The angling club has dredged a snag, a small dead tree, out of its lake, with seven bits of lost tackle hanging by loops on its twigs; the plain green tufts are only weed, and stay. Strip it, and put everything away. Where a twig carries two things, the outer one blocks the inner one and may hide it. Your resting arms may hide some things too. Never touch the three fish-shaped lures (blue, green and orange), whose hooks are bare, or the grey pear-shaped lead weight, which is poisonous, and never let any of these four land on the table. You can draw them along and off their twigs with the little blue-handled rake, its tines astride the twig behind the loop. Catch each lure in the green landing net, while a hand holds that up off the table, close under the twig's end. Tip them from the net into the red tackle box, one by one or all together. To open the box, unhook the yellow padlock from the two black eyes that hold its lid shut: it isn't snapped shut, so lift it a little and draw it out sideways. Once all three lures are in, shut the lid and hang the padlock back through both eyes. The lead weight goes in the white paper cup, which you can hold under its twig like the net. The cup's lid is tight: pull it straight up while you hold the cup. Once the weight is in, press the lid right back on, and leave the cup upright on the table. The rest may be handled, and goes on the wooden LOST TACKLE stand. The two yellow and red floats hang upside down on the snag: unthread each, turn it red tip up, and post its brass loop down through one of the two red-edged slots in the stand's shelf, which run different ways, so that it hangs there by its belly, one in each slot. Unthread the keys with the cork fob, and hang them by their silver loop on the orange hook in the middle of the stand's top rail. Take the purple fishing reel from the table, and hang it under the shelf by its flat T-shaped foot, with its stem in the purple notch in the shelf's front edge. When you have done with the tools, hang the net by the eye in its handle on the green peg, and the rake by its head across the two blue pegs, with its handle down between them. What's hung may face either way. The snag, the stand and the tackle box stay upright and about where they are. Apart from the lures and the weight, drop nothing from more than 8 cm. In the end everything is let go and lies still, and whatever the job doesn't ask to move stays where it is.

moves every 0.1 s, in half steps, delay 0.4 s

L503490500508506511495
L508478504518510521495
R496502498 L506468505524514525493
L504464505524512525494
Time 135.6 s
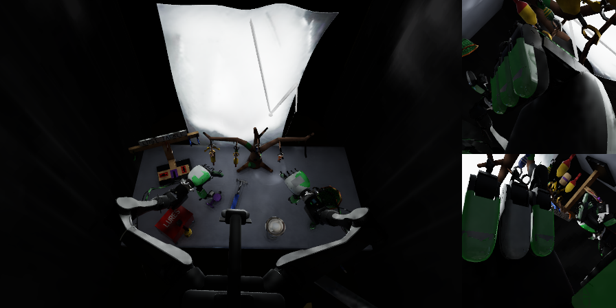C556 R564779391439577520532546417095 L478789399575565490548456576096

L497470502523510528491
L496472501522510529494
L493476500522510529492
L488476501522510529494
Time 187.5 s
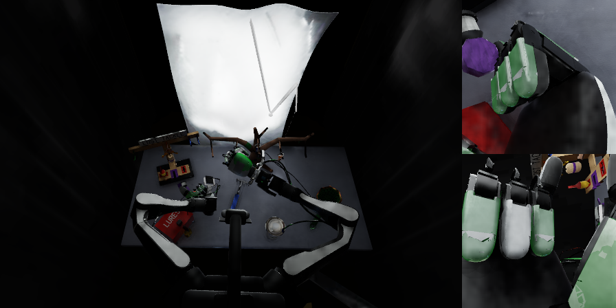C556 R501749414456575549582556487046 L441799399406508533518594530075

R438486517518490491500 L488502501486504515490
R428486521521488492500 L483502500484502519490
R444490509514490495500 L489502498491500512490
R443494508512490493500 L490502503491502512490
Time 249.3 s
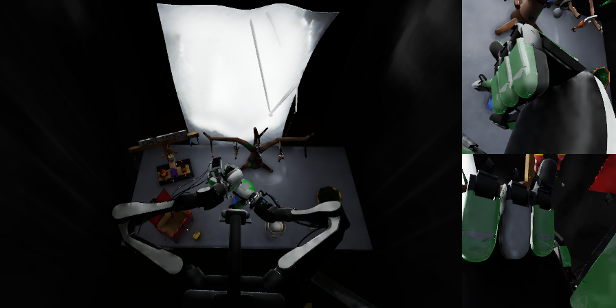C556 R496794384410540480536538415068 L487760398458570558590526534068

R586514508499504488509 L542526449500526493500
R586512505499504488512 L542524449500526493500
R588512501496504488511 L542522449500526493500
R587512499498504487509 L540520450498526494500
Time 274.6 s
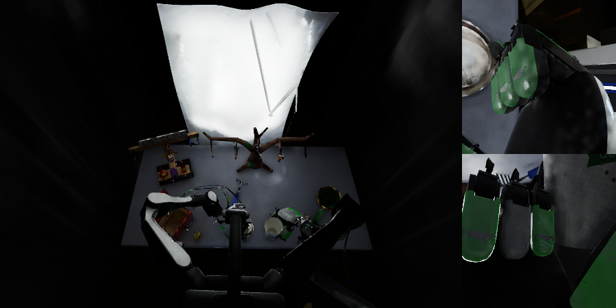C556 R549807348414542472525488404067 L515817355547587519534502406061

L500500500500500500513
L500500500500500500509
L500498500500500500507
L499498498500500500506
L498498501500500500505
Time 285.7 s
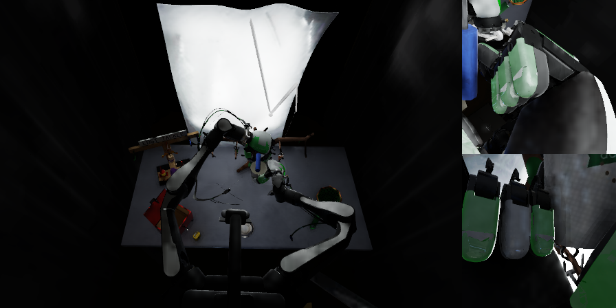C556 R534793416416541537457492410067 L529746408504593464599492491020

R509494508503506500490
R510494507503506500490
R510494507
R509494508
R509494508
R510494507
R510494507
R509494508
R509494508
R510494507
R510494507
R510494507
R510494507
R509494508
R506494505
R504496502
R504498502
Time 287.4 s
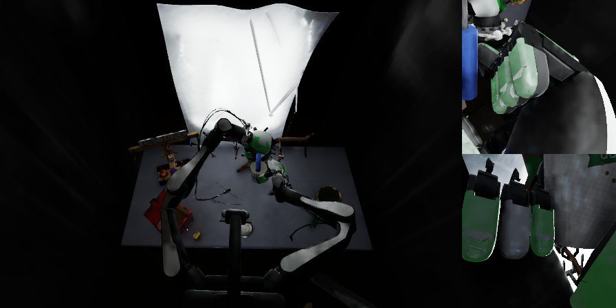C556 R534793416417540538456492410067 L529746408504593464599492491020

hold
L497510500
R502498503 L497522500
R502498503 L496520501
L496518501
L497516502
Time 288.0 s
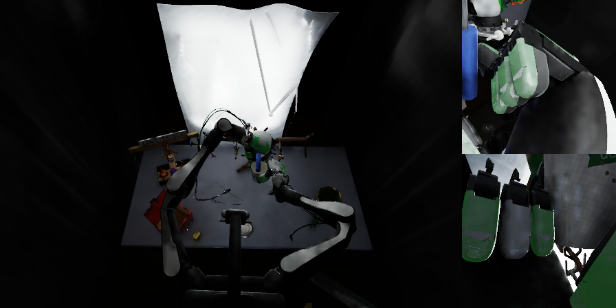C556 R535793416417540539455493411067 L529746408504593464599492491020

R504498502 L500516503
L498516501
L498516501
L498516501
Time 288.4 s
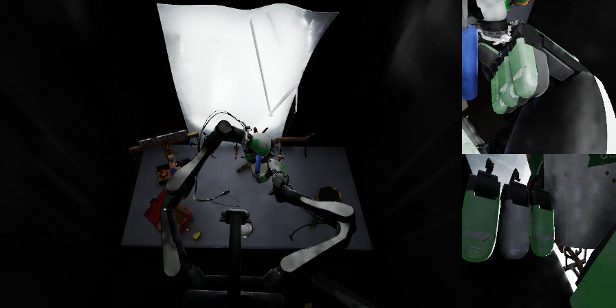C556 R535793416417540539455493411067 L529749407504593463599492490020

L497512502
L497506502
hold
hold
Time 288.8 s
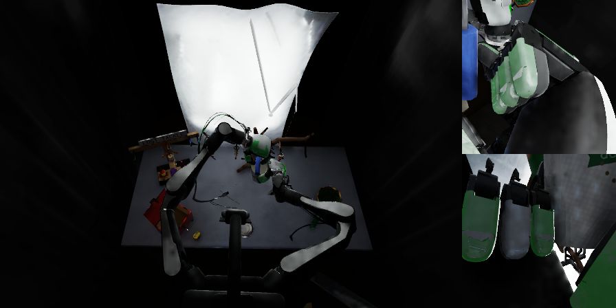C556 R535793416417540539455493411067 L529753407504593463599492490020

hold
L498500484499498498490
L499500466
L497500460
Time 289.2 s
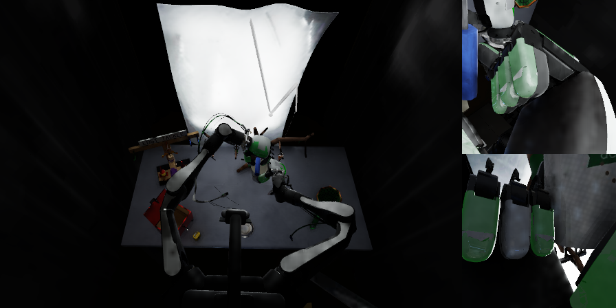C556 R535793416417540539454493411067 L529754407504593463599492490020

L496498461
L496492468
L497486470
L498486471
L500486473
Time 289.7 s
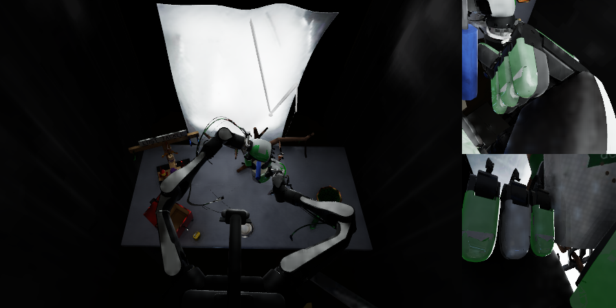C556 R535793417417540539454493411067 L529754402505593462599492491020

L498492481
L498494484
L499494486
L499494486
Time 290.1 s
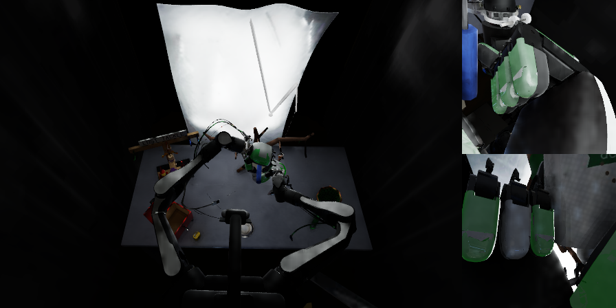C556 R535793417417540539454493411067 L530752396505593463599491492020

L500494493
L498496491
L500496490
L498496487
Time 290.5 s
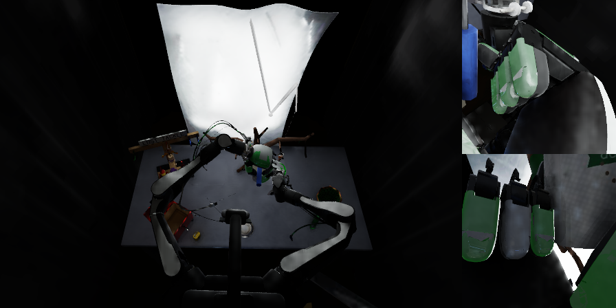C556 R535793416417540539454493411067 L530751392505593462599491491020

L500496493
hold
hold
hold
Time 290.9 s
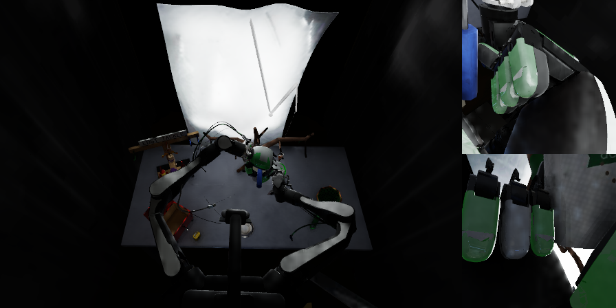C556 R535793416417540539454493411067 L530750390505593462599491491020

hold
R499508486 L499484488
R501516472 L500468477
R506520445500492497490 L501472482
R509518423501484494490 L502486493
R516514415504480492490
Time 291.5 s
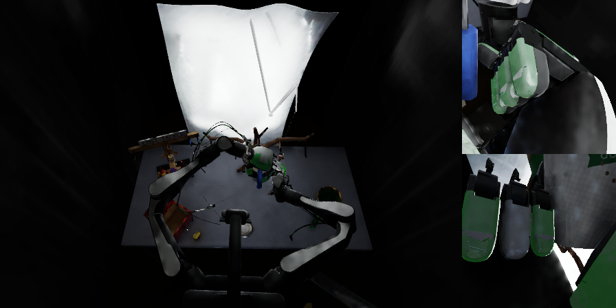C556 R535792417417540540454493411067 L530749389505593463599492492020

R512508443502486496490
R512508443501486494490
R509504433504482495490
R515510416503478490490
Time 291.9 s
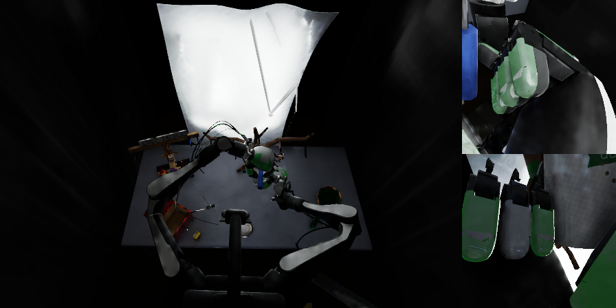C556 R536795408416539537459496409067 L530745387505593463599491491020

R514508442500486493490
R514506445501488494490
R513506435502484496490
R519514418500480493490
